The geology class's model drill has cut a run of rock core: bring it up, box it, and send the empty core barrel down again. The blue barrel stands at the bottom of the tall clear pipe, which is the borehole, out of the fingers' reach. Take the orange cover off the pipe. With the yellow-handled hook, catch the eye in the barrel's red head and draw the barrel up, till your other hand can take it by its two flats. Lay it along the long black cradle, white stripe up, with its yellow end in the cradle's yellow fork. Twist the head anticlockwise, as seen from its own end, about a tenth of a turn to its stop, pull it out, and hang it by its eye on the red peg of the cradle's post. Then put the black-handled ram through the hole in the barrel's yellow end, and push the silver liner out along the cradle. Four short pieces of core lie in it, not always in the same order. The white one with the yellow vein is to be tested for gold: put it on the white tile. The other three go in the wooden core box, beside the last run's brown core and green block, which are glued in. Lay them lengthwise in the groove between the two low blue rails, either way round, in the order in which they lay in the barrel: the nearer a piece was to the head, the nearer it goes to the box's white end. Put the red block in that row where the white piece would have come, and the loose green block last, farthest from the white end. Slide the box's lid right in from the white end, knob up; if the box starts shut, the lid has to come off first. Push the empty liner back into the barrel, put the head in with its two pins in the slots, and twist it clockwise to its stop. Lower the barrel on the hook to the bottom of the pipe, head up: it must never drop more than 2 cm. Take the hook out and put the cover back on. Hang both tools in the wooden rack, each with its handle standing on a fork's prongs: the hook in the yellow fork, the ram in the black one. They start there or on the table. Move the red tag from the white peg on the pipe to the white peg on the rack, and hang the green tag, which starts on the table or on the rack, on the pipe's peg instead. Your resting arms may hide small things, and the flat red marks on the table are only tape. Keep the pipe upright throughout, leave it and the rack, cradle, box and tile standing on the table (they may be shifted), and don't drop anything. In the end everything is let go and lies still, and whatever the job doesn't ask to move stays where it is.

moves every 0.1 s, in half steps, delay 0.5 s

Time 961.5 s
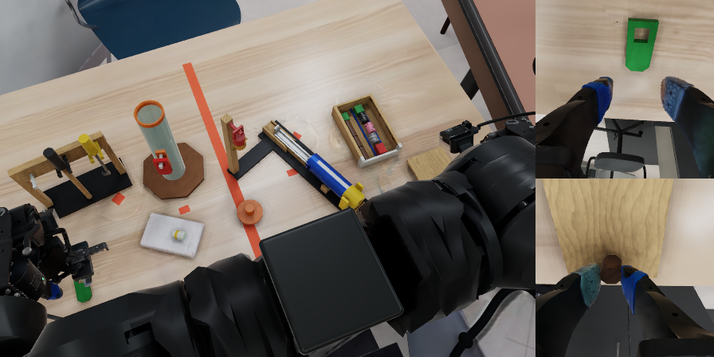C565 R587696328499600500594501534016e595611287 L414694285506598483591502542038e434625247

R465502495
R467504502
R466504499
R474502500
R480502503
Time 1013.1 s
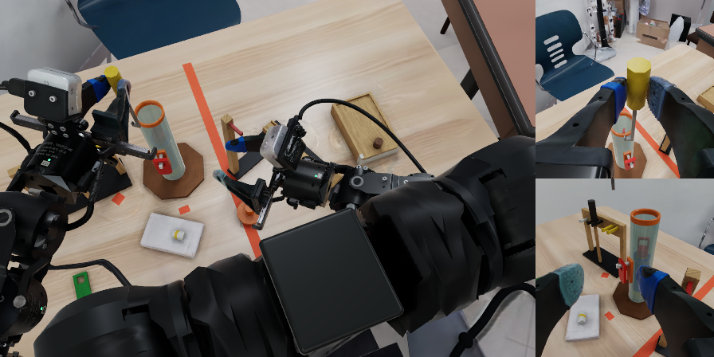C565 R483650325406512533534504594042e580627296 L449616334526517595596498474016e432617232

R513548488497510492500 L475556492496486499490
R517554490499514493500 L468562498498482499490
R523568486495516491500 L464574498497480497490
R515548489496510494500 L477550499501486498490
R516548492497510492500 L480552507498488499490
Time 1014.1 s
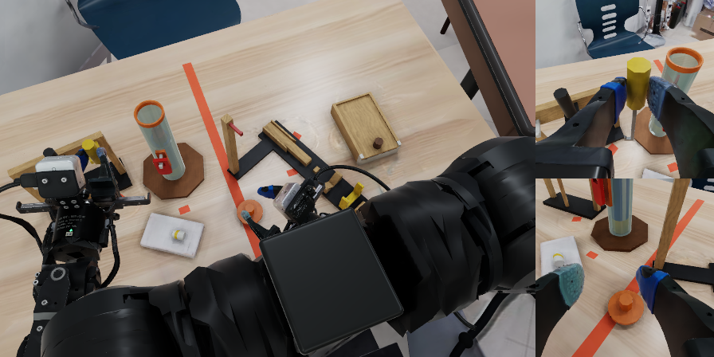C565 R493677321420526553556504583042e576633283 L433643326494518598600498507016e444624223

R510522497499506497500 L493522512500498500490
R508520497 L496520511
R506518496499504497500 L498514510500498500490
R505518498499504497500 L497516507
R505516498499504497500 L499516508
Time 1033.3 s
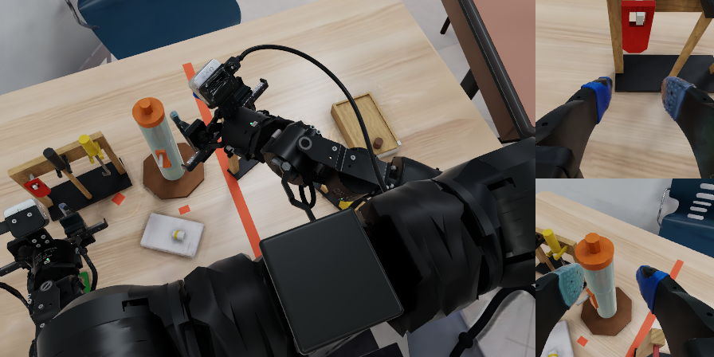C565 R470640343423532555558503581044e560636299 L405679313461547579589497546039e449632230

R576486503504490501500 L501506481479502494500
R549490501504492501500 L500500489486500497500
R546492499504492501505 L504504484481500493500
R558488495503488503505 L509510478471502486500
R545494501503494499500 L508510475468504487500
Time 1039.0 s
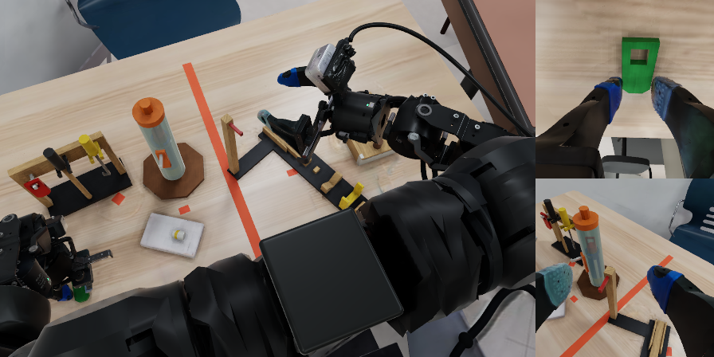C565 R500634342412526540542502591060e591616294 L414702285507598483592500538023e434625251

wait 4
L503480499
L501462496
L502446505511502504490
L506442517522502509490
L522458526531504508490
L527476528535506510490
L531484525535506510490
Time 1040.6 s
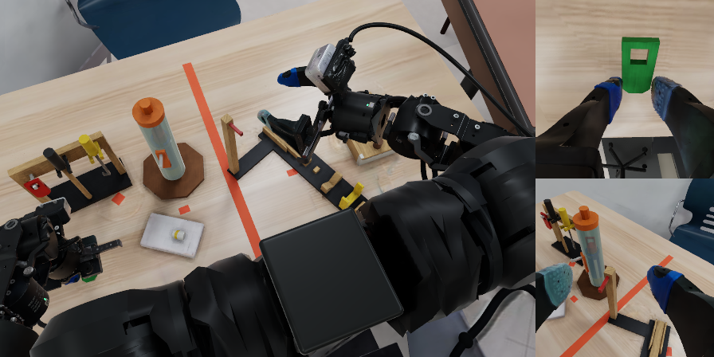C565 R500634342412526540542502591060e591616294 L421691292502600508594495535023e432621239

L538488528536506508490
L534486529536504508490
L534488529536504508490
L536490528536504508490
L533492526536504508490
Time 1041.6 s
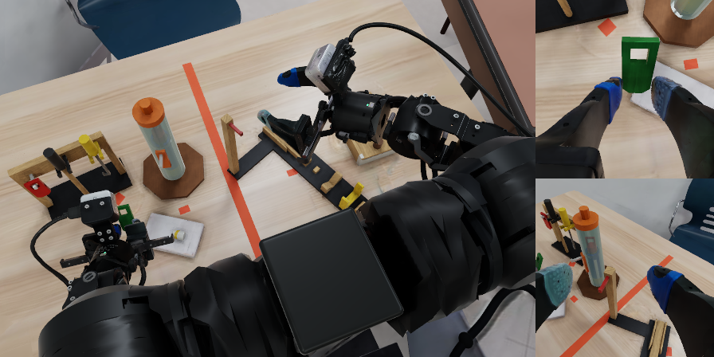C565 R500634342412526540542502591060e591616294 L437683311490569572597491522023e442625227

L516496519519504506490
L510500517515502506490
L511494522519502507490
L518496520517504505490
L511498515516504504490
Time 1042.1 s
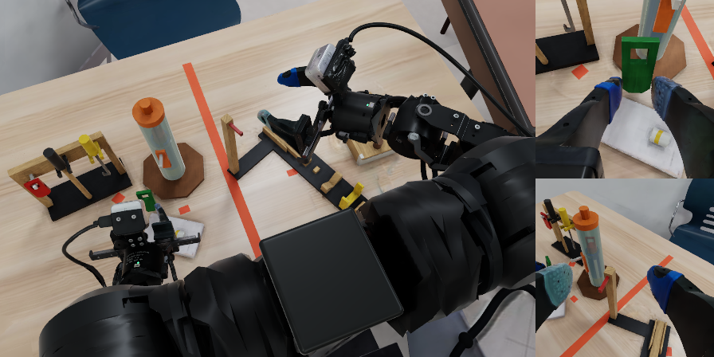C565 R500634342412526540542502591060e591616294 L445680319489540591599493515023e450631227

L505502509507502503490
L501504509
L499502513501502503490
L500500517
L500502515503500503490
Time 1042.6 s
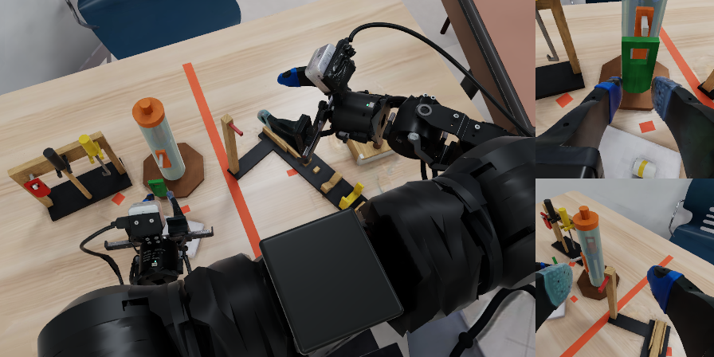C565 R500634342412526540542502591060e591616294 L450678324490523597599495511023e454635231

L500502515
L501504509
L499500504
hold
hold
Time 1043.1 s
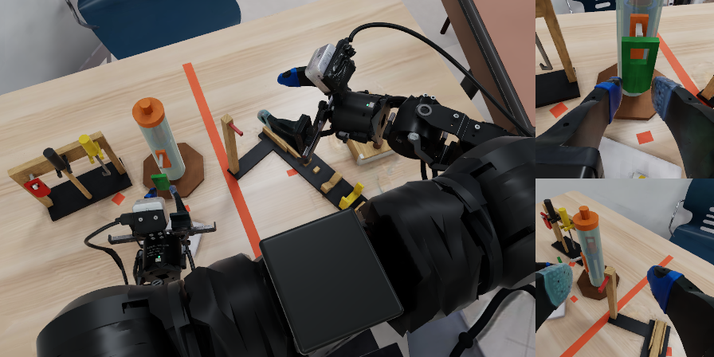C565 R500634342412526540542502591060e591616294 L450678327490520598599495511023e456636234

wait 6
L495502507500502500490
L493502512499504502490
L493502519
L496502520
L499500519
L502500512
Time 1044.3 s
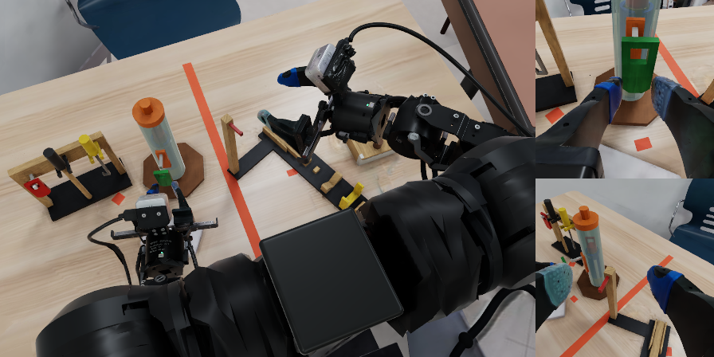C565 R500634342412526540542502591060e591616294 L451678328491519598599496510023e456637236

L503502510
L502502512
L502500512
L501504507
L502512501
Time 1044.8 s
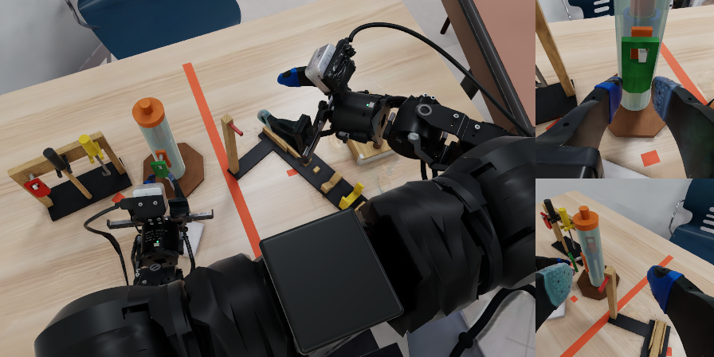C565 R500634342412526540542502591060e591616294 L449678333491519598600498509023e455638239

L503508499
hold
hold
hold
hold
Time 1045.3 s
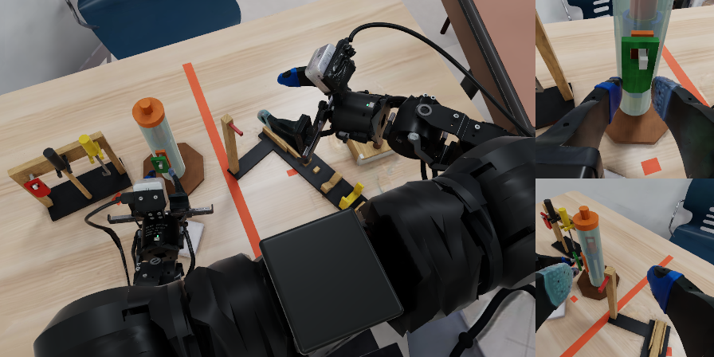C565 R500634342412526540542502591060e591616294 L449679335491519598600497509023e456638241

hold
hold
hold
hold
L500500500500500500514
L500500500500500500507
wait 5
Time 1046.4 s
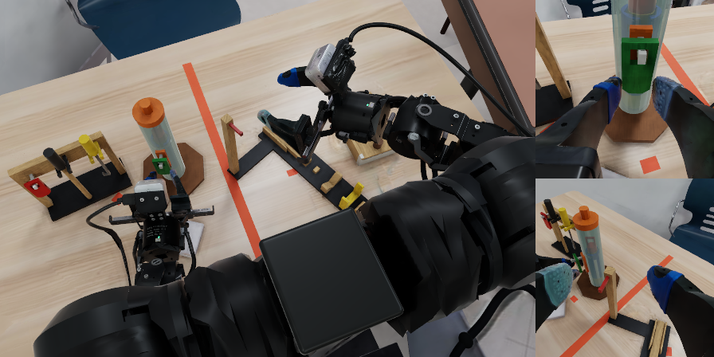C565 R500634342412526540542502591060e591616294 L449679335492519598600497509028e456639241

L500500500500500500510
L500500500500500500510
L500500500500500500506
hold
hold
hold
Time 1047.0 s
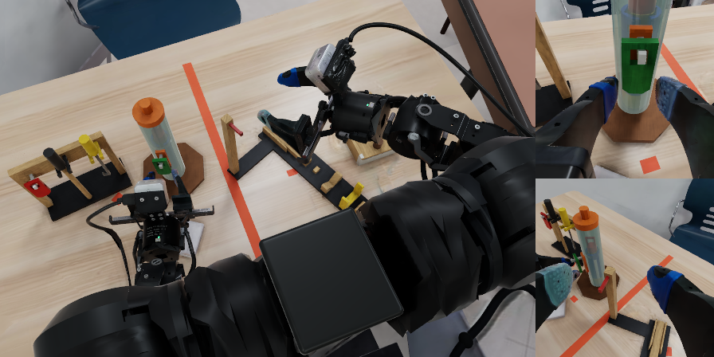C565 R500634342412526540542502591060e591616294 L449679335492519598600497509032e456639241

L497498480
L493494458
L495496444500502500509
L498494447500500500509
L498494456500500500505
L497494464
L494498478
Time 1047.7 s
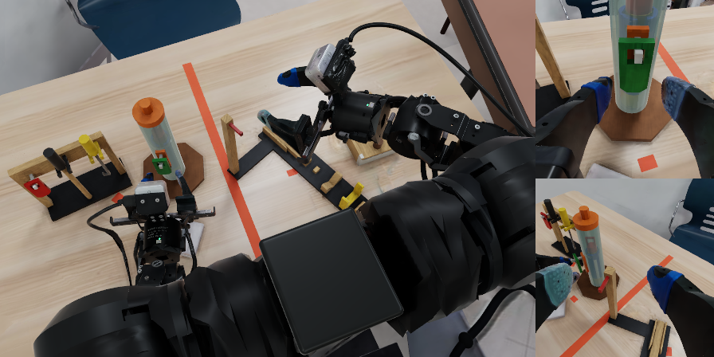C565 R500634342412526540542502591060e591616294 L450679333493519598600497508039e456638240

L497498481497498501512
L496494483500498500512
L495496481500498500506
L494498483
L494496483
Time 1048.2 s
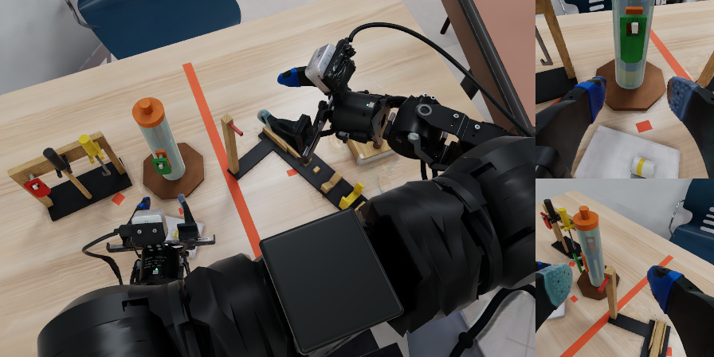C565 R500634342412526540542502591060e591616294 L451678322495519598600496506048e454635231

L494496483
L495496485
L495498491
L493498497
L492498499
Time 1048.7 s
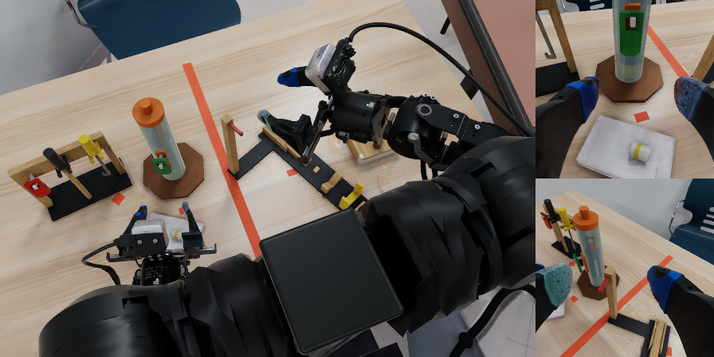C565 R500634342412526540542502591060e591616294 L452677318494519598600496507059e454633228

L492498499
L492498499
L494498498
hold
hold
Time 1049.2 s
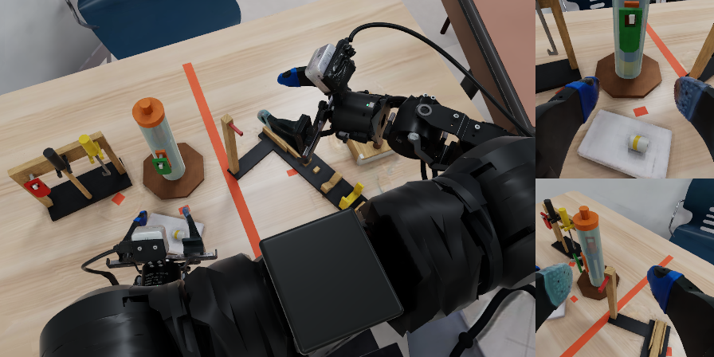C565 R500634342412526540542502591060e591616294 L452677316494519598600496507059e454632226

hold
hold
hold
hold
hold
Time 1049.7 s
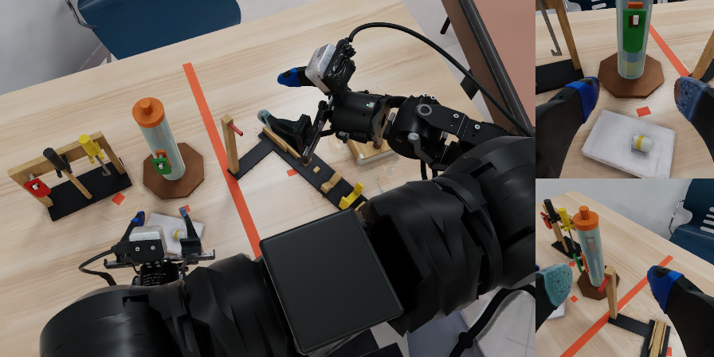C565 R500634342412526540542502591060e591616294 L451677316494519598600496507059e454632226

hold
hold
hold
hold
hold
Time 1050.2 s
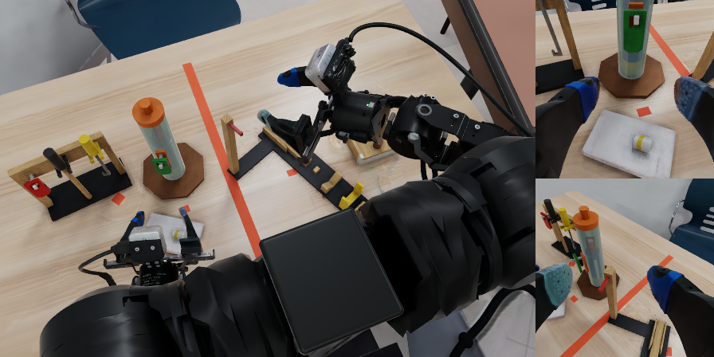C565 R500634342412526540542502591060e591616294 L451677316493519598600496507059e454632226

hold
hold
hold
hold
hold
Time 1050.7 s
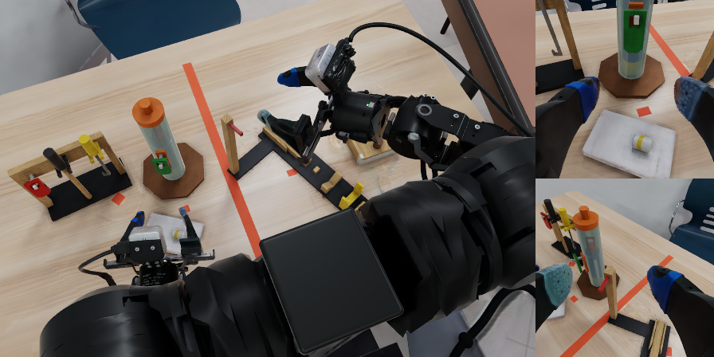C565 R500634342412526540542502591060e591616294 L451677316493519598600496507059e454632226

done
